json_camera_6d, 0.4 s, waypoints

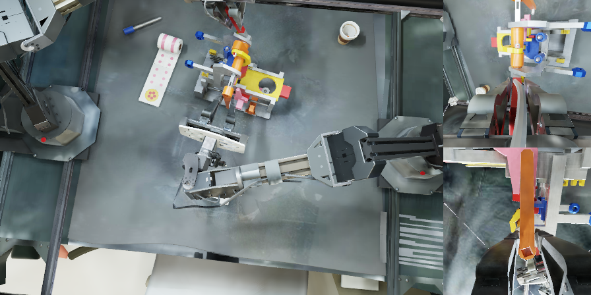R 13 -112 781, 33 -87 38, -95 -30 12, 17. L 29 -263 731, 38 30 87, -87 -19 45, 14. Camera 919, 1 -19 -98
{"right": {"position": [0.013, -0.112, 0.781], "rotation": [-0.007, 0.395, 0.919, -0.945, -0.302, 0.123], "gripper": 0.017}, "left": {"position": [0.029, -0.263, 0.731], "rotation": [-0.297, 0.936, -0.189, -0.874, -0.187, 0.448], "gripper": 0.014}}

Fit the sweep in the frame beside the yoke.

{"right": {"position": [0.017, -0.125, 0.782], "rotation": [-0.001, 0.397, 0.918, -0.945, -0.300, 0.129], "gripper": 0.000}, "left": {"position": [0.030, -0.260, 0.731], "rotation": [-0.296, 0.936, -0.189, -0.874, -0.186, 0.449], "gripper": 0.000}}
